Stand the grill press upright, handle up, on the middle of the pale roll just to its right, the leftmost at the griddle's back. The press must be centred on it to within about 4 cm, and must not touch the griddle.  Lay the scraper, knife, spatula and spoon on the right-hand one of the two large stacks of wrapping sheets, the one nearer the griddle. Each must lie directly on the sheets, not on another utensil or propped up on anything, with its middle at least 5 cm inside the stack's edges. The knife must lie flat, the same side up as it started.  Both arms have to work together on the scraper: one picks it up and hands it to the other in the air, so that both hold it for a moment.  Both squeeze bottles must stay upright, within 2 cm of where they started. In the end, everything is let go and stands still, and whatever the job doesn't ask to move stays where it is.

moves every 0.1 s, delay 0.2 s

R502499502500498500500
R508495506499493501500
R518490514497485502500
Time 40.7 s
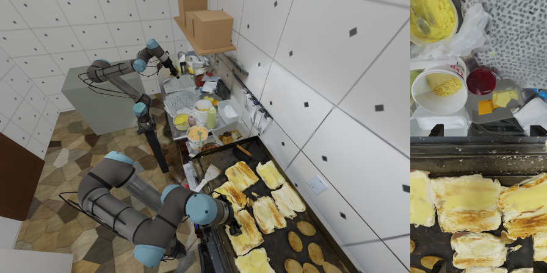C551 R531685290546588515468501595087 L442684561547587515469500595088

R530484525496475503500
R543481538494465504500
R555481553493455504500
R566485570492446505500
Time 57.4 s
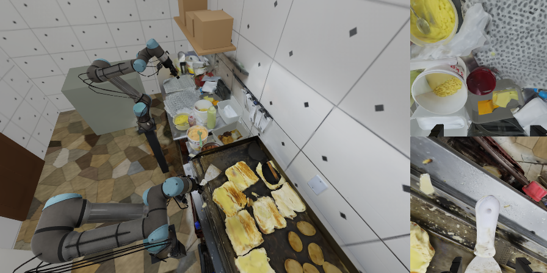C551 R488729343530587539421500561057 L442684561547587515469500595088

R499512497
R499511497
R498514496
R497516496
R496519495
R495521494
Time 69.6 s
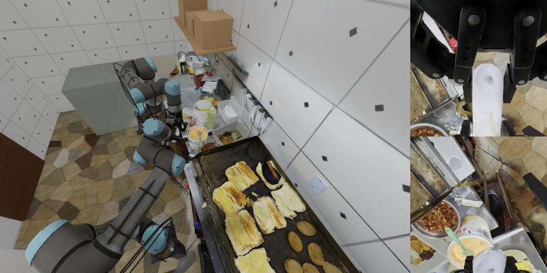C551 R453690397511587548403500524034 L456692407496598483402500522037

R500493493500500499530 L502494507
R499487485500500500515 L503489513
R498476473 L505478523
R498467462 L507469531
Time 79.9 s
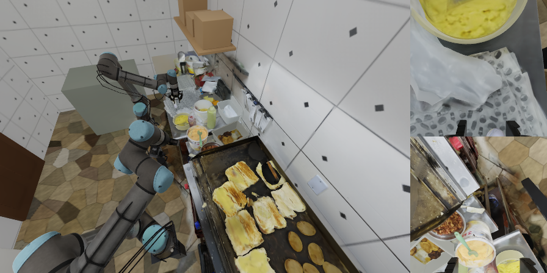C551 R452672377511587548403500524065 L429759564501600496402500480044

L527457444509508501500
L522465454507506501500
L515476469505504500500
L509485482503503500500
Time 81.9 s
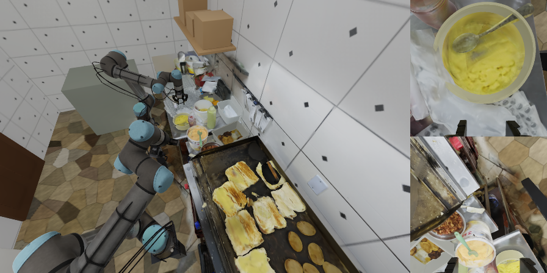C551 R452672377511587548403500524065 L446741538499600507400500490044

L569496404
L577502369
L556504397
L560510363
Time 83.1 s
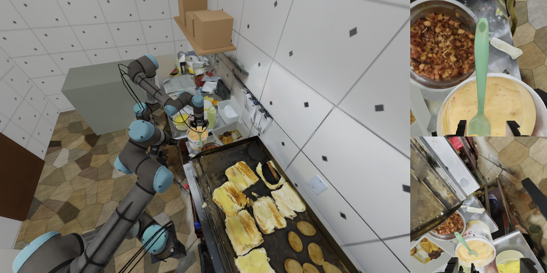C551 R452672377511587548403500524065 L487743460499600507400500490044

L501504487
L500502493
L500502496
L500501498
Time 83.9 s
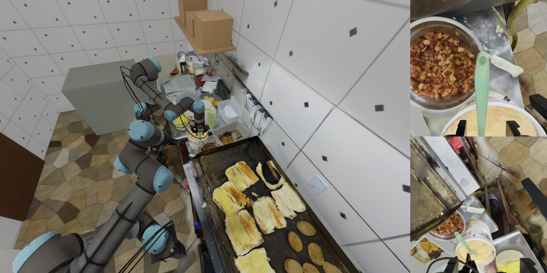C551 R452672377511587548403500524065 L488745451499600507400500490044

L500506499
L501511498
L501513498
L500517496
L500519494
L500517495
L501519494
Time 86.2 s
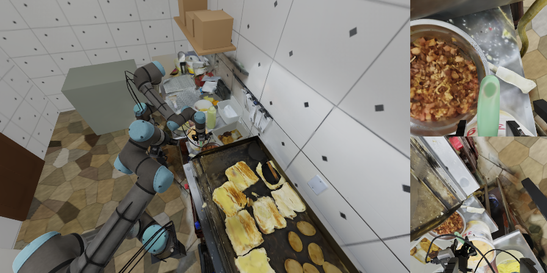C551 R452672377511587548403500524065 L490764445499600507400500490044

L499505501
L499503501500500500467
L499502501500500500479
L499502501500500500479
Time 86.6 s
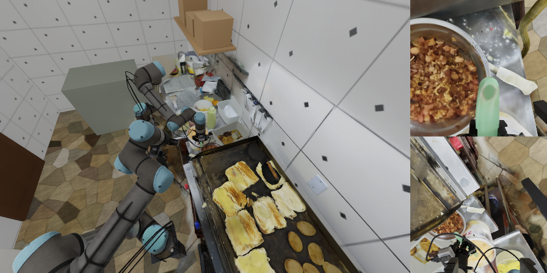C551 R452672377511587548403500524065 L490765445499600507401500489022

L499502501500500500479
L499487501503500501490
L499472501505500501490
L499453502510500502490
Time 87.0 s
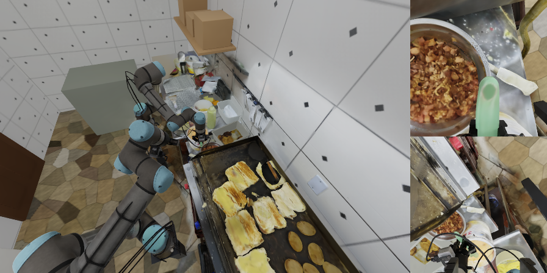C551 R452672377511587548403500524065 L490766445500600506401500489022

L500437502515500501490
L499432506517498502490
L497432510519497502490
L496443513516496502490
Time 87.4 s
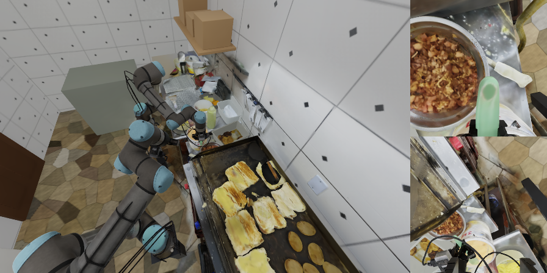C551 R452672377511587548403500524065 L490757446498599514401499489022

L496455515512495501490
L497471512508496501490
L498483508504497500490
L499490505
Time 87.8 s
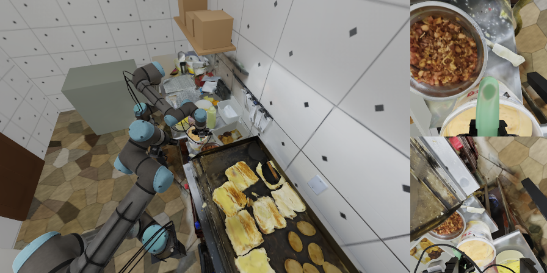C551 R452672377511587548403500524065 L489743448496596527401499486022

L499494502
L500496501
L500497501
L500498501
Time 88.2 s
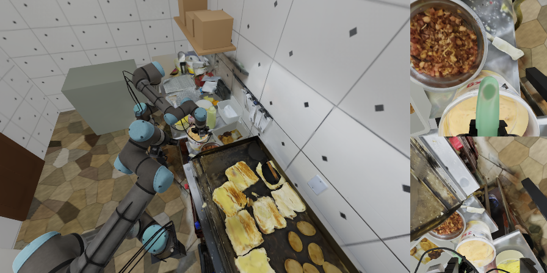C551 R452672377511587548403500524065 L489740450495595529401500484022

hold
hold
hold
hold
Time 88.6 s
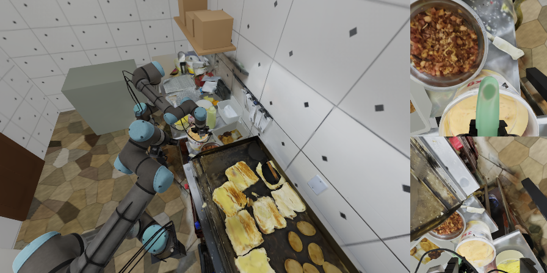C551 R452672377511587548403500524065 L489740450495595529401500484022

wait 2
L499500512
L497496544501498500490
L490493591501496500490
L476492641501494500490
L477493624501495500490
L459497652501493500490
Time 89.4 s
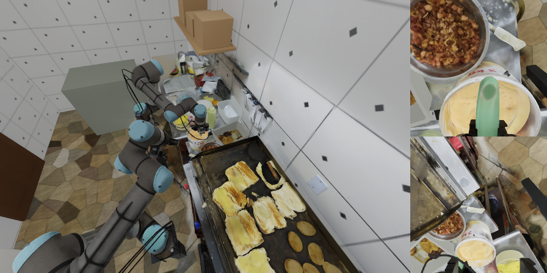C551 R452672377511587548403500524065 L488739459495595530401500483022

L465499613501495500490
L445505636501493500490
L455505602501495500490
L435511620501493501490
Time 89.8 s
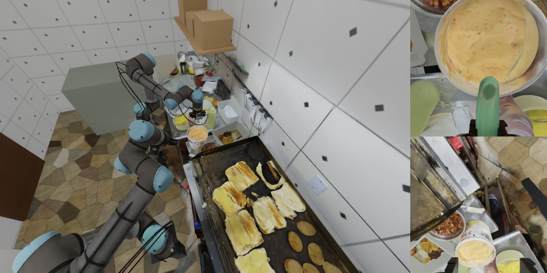C551 R452672377511587548403500524065 L481737492494595530402500478022

L448509590501495501490
L433515600501494501490
L428518595501494501490
L434518581501495500490
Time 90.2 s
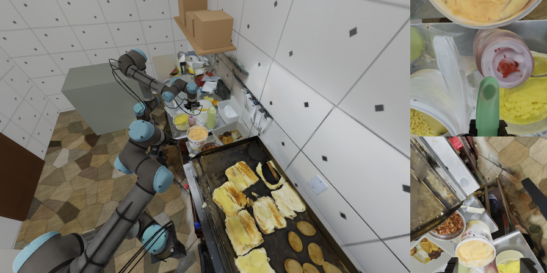C551 R452672377511587548403500524065 L468739519492595531404500473022

L451514558501496500490
L469509535
L483505518
L492502509
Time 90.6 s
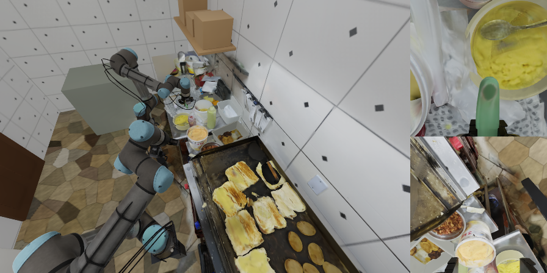C551 R452672377511587548403500524065 L453743539490595531405500469022

L496501504
L499500502
hold
hold
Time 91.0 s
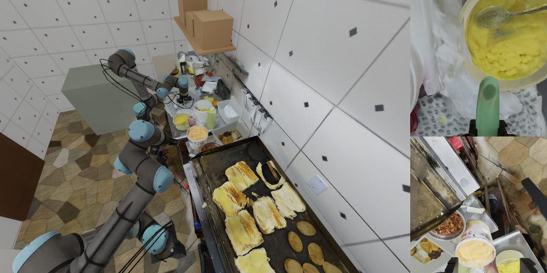C551 R452672377511587548403500524065 L450744542490594531405500468022

hold
hold
hold
hold
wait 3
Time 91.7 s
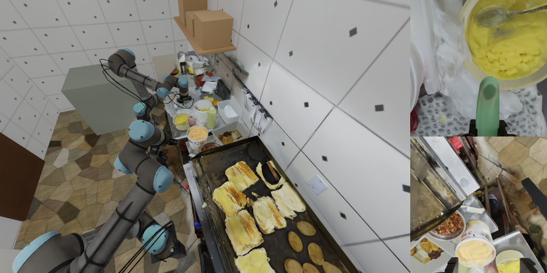C551 R452672377511587548403500524065 L450744543490594531405500468022

hold
L500504506
L504514522499500500490
L507529546
L505546575
L499560602499500500490
L496551586
L484556599
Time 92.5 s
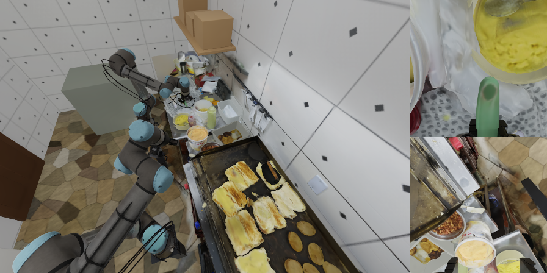C551 R452672377511587548403500524065 L452749551490595530405500468022

L471558605
L473546585
L464547587
L460542579501500500490
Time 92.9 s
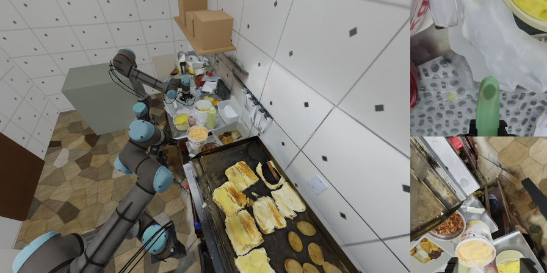C551 R452672377511587548403500524065 L450763575490595530405500468022

L463535566
L471525547
L480515529
L488508516
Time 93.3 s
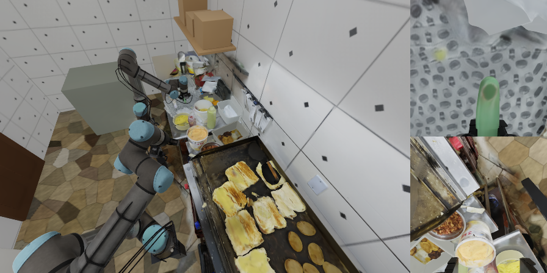C551 R452672377511587548403500524065 L442773594490595530405500468022

L493504508
L496503504
L497502502
L498501501
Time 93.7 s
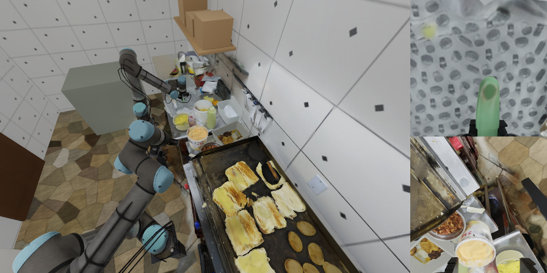C551 R452672377511587548403500524065 L439776599490595530405501468022

hold
hold
hold
hold
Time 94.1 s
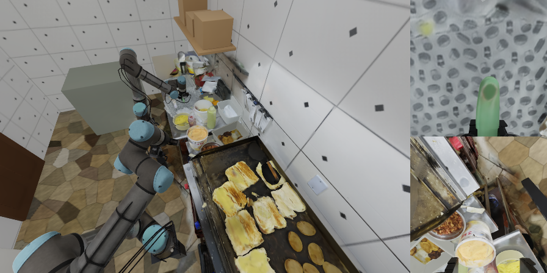C551 R452672377511587548403500524065 L438776599490595530405500468022

L500506500
L500512500
L500513500
L500517500
L500520500
L500518500
L501516500
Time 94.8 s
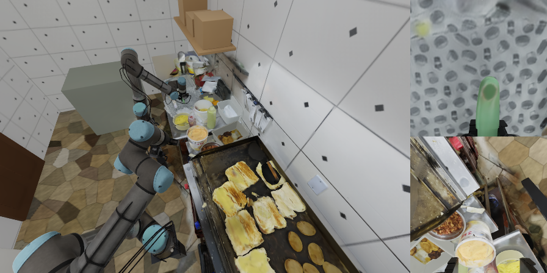C551 R452672377511587548403500524065 L438779599490595530405500468022

L501513500
L501510500500500500523
L500508500500500500523
L500506500500500500523
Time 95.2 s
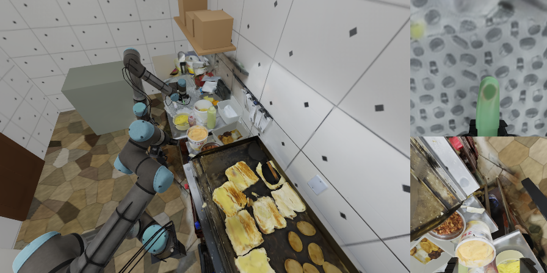C551 R452672377511587548403500524065 L438783599490595530405500468022

L500504500500500500523
L500502500500500500520
hold
L499486495501502500500
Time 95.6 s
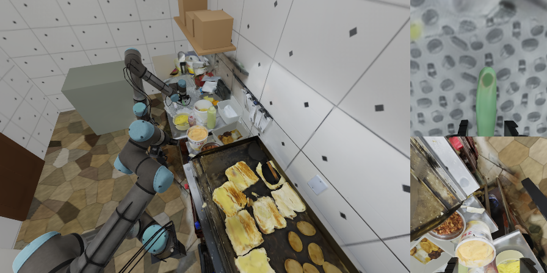C551 R452672377511587548403500524065 L438784599490595530405500468043

L498471491501504500500
L494458475502510500505
L492449461503516500505
L487446446504522501505
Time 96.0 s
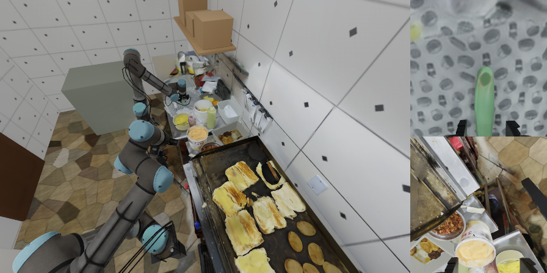C551 R452672377511587548403500524065 L438782599490595531405500469044

L484446436505527501505
L482447429505530501500
L486461444504524500500
L485461443504525500500
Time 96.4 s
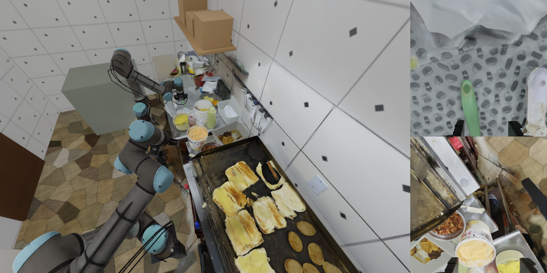C551 R452672377511587548403500524065 L435769587495594535401500485049

L484461441504525500500
L483456434504528500500
L481452428505530500500
L480450425505532500500
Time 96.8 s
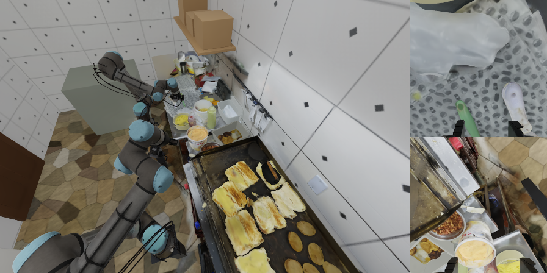C551 R452672377511587548403500524065 L431759572503592539400500507049

L484462443504524500500
L484462442504525500500
L485459441504525500500
L483455434505528500500
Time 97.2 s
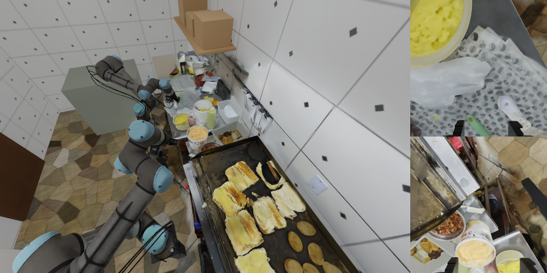C551 R452672377511587548403500524065 L427748555512591540405499531049

L482451428505530500500
L481450428505531500500
L481451429505530500500
L484458441504526500500
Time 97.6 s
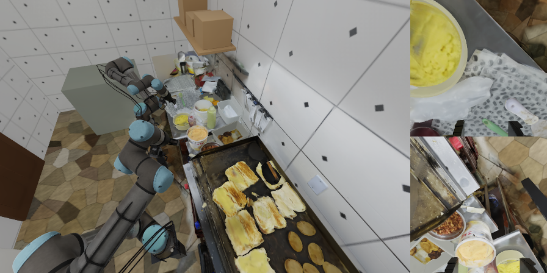C551 R452672377511587548403500524065 L423738540521589540414497551049

L486466453503521500500
L491477469502514500500
L494485482501508500500
L497492490500504500500
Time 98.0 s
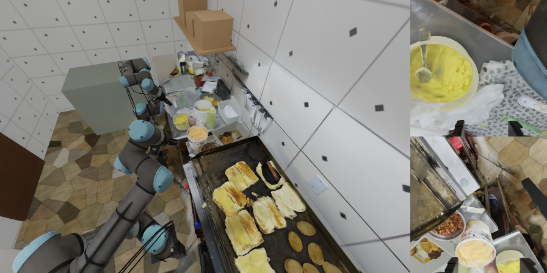C551 R452672377511587548403500524065 L419728525529588538428495569049

L498495495
L499497498
L499498499
hold
